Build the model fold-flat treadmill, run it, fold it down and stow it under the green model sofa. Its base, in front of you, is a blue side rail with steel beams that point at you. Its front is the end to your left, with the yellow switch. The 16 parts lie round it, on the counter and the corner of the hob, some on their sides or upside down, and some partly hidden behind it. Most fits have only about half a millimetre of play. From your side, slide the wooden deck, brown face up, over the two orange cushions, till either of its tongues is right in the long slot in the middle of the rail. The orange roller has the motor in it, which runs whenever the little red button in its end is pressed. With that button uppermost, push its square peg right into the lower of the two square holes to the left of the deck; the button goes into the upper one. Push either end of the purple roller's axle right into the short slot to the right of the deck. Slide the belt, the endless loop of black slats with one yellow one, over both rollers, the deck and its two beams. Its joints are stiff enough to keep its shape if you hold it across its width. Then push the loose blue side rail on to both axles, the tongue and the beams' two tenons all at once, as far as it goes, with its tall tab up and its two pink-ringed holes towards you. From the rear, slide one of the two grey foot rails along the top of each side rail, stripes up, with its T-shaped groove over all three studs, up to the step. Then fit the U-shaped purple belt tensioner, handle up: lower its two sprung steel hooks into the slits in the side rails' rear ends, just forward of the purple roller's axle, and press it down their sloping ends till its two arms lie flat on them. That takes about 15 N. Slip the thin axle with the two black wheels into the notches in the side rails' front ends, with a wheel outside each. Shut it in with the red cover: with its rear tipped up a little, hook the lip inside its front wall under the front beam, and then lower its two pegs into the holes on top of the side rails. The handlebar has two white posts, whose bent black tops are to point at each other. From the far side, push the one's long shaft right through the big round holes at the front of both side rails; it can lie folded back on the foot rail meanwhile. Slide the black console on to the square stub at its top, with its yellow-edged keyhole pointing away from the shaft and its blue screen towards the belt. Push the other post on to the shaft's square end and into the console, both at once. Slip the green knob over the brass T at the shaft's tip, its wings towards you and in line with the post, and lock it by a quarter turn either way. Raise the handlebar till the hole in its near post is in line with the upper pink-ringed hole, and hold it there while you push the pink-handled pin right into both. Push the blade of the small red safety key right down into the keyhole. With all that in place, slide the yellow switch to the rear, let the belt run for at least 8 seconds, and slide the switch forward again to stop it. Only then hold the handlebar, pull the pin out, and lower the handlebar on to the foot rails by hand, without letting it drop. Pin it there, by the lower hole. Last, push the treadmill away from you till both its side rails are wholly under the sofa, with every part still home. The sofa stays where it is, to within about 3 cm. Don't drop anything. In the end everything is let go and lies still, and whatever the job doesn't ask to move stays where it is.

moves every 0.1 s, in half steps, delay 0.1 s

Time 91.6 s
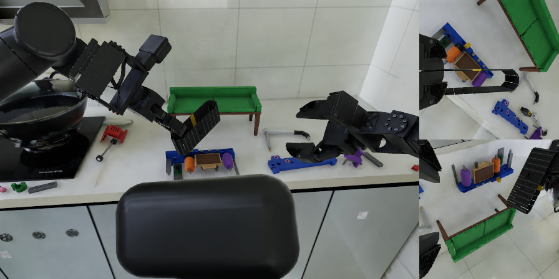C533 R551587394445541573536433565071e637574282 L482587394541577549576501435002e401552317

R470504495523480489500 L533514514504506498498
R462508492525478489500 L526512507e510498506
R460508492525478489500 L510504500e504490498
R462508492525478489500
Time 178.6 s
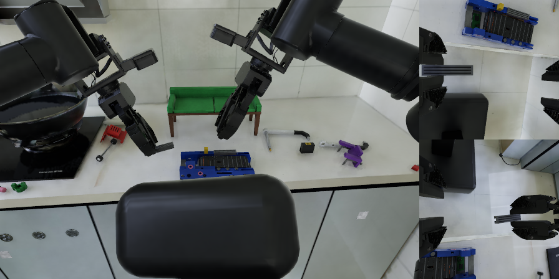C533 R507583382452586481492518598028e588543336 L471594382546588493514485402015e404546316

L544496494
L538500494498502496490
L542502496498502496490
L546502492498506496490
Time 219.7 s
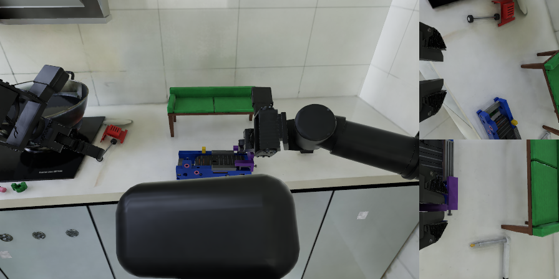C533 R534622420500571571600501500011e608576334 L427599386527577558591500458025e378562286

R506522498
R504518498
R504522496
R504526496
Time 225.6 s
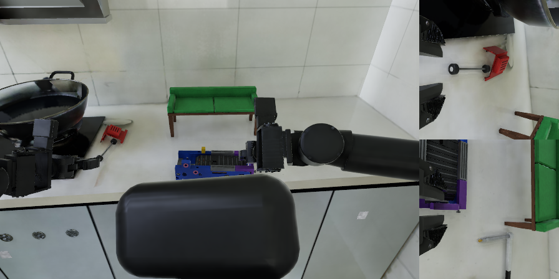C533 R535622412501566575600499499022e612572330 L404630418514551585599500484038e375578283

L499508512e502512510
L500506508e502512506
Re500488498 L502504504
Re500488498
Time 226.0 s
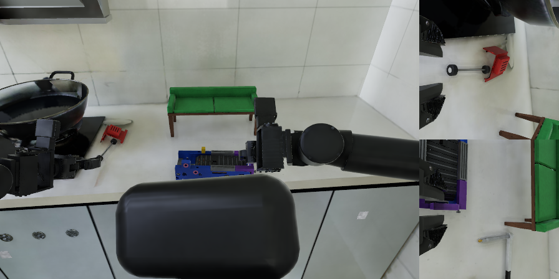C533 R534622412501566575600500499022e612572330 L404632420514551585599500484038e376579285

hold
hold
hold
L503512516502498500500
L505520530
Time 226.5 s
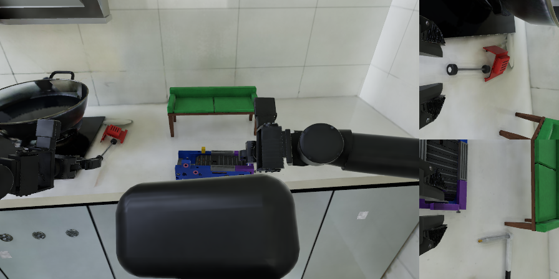C533 R535622412501566575600499499022e612571330 L404632421513550585599500485038e376580286

L507522526
L503518522
L503514520
L503512516
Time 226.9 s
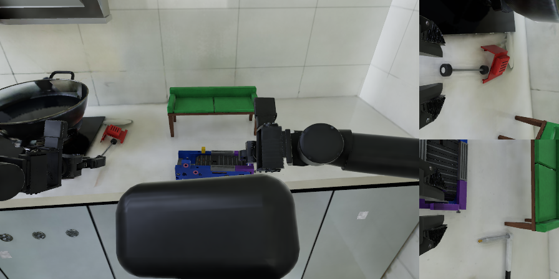C533 R535622412501566575600499499022e612571330 L405635426513550585599500485038e378580291

L503510514
L502508510
L502508510
L502508510
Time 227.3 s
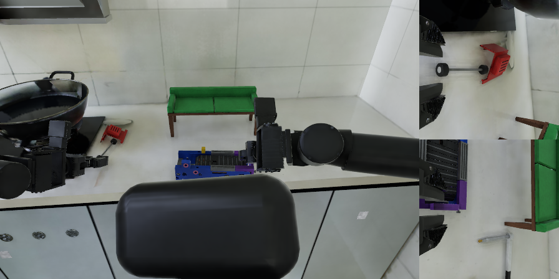C533 R535622412501566575600499499022e612571330 L405637429513550585599500485038e379581294

L503508512
L502508508
L500504502500500500461
L500502500500500500461
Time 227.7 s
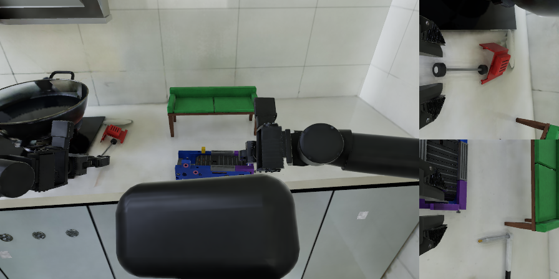C533 R535622412501566575600499499022e612571330 L406638430513550585599500485029e380581295

L500500500500500500471
L500500500500500500479
L500500500500500500479
L500500500500500500479
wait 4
L502474500
L502446498
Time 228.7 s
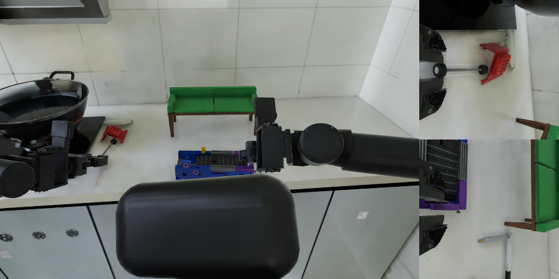C533 R535622412501566575600499499022e612571330 L406637430513551585599501485021e379580295

L533424486502496498490
L559418475502494498490
L580448468502498498490
L574470470502498500490
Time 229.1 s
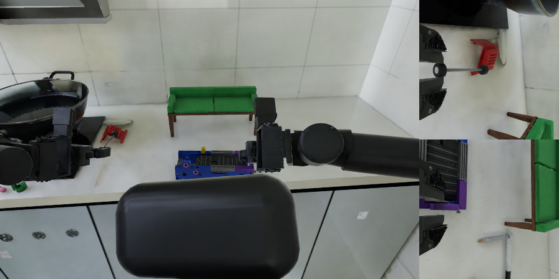C533 R535622412501566575600499499022e612571330 L415624426510550586599500488021e379578293

L568488467500498500490
L570492467500498498490
L572496469
L572504467500498498490e504516508
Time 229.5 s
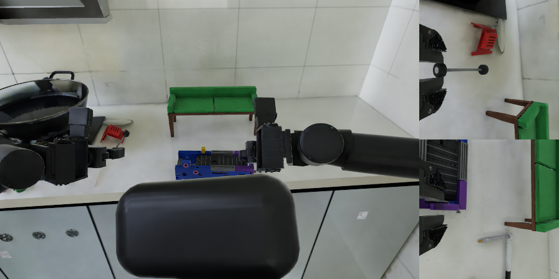C533 R535622412501566575600499499022e612571330 L427623419507550586600500491021e379578293

L574508468e505520514
L578510468500498498490
L576510470
L576514470500500500490
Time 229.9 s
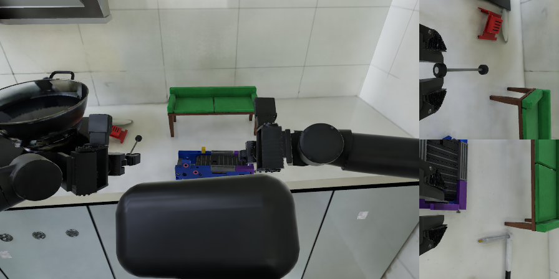C533 R535622412501566575600499499022e612571330 L441625413505550586600500494022e380581297

L571518471500498500490
L574522470
L573524472498498498490
L569524475
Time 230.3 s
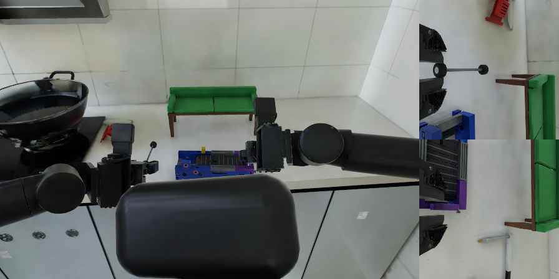C533 R535622412501566575600499499022e612571330 L454628408502550586600500497022e384583303

L565524477
L543518484500500500490e519526523
L535514490e517528519
L532514492
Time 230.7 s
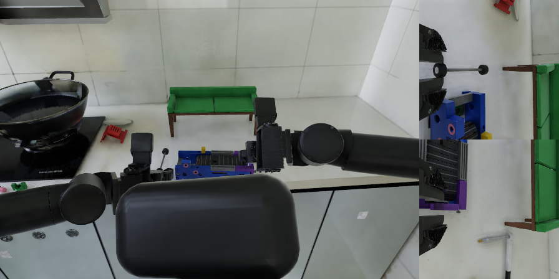C533 R535622412501566575600499499022e612571330 L463632405502550586600501498022e388587308

L530514491
L524510495
L520510495500498500490
L516508497
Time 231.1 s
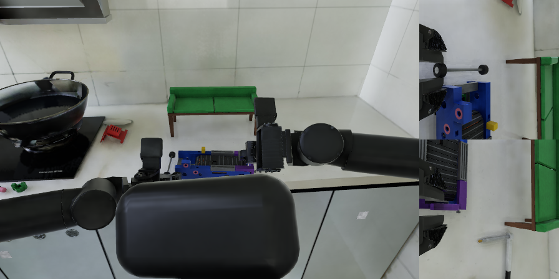C533 R535622412501566575600499499022e612571330 L468634404501550586600501498022e390590311

L514508499
L512506501
L512506499
L510506498
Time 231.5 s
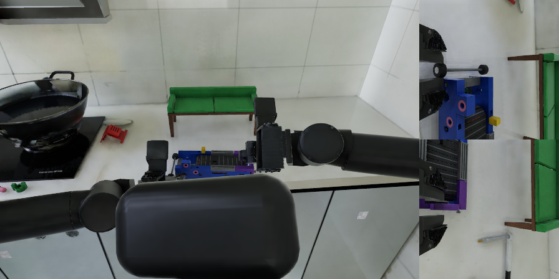C533 R535622412501566575600499499022e612571330 L471636404501550586600501498022e392591313

L504504500
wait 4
L502498500
L502498498
L508500498
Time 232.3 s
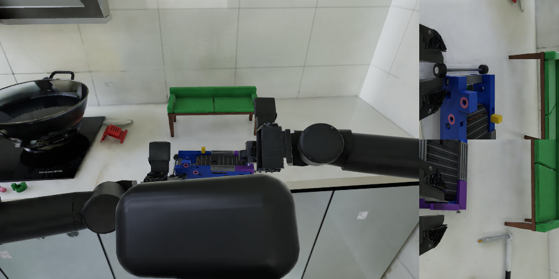C533 R535622412501566575600499499022e612571330 L472636404501550586600501498022e393592314

L514502499
L514502499
L506500498
hold
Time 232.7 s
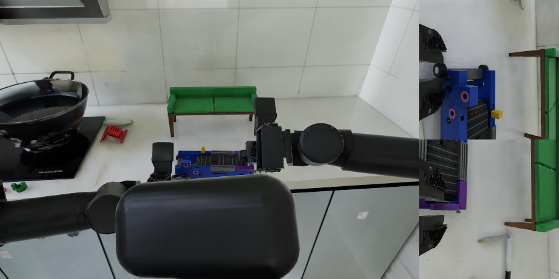C533 R535622412501566575600499499022e612571330 L474637403501550586600500498022e394592315

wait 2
L504502500
L510504500
L512506499
L512506499
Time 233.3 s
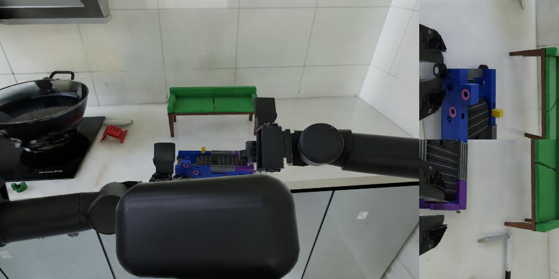C533 R535622412501566575600499499022e612571330 L475637403501550586600501499022e395593316

L508504500
L504502500
hold
hold
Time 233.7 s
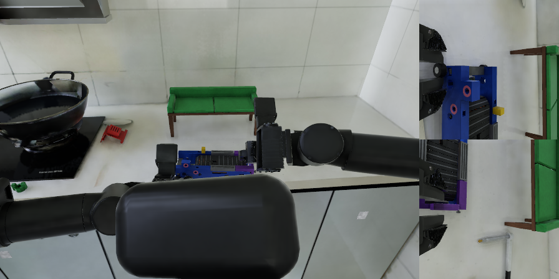C533 R535622412501566575600499499022e614570328 L476638403501550586600501499022e395593317

R511480483496486500500 L502500500500502500514
R520462463492472500500 L502500500500502500513
R540446466494468498500 L501492486500500500511
R545448470494466498500 L497484474500500500505
R559454479494468498500 L500476460
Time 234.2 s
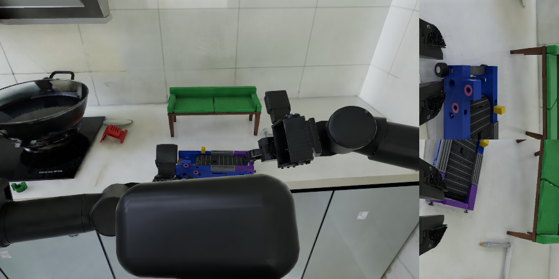C533 R539616405487570570598499520022e620567321 L476637402501550586600501498032e395593316

R567454485494470498500 L498470456
R550468494496482498500 L500478468
R550468496496482498500 L499476486502512498500
R555468487492472498500 L498472494504526496500
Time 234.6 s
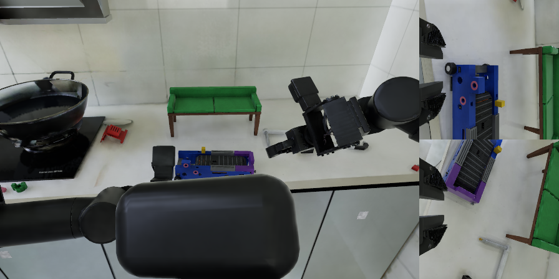C533 R549609400473575560591499542022e626565312 L477633395506550586600500494033e391591312

R552468497496484500500 L492474498504520498500
R548466492496486500500 L490478502504520498500
R555466483494480498500 L498480502504528496500
R553464491498486500500 L490482506504520498500
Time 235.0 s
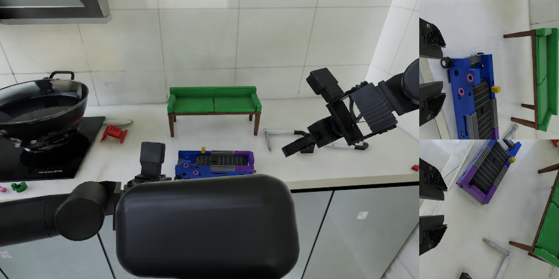C533 R560603397465578552583500556022e627564309 L477628394524548585597497474033e385587304

R524478497 L490482508504522498500
R506494498 L494482510504532496500
L483480517506534496500
L483482519506534496500
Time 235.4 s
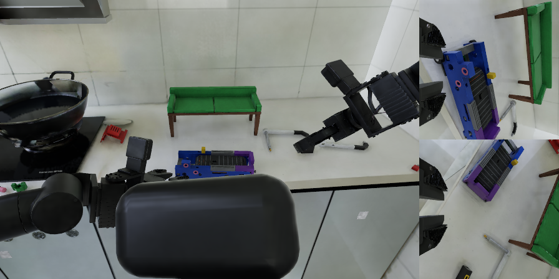C533 R563601397463578551582500558022e628564307 L477625395544544578588495453033e380584297

L483484519506532496500
L483486521506532496500
L485490521506534496500
L485492523506534496500
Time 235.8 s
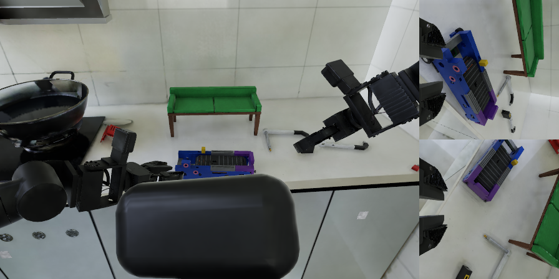C533 R563601397463578551582500558022e628564307 L476623398565539565572494431033e379583294

L487492523504534496500e507514516
L491496524504534496500e513518527
L491500524504532494500
L493502522504534494500
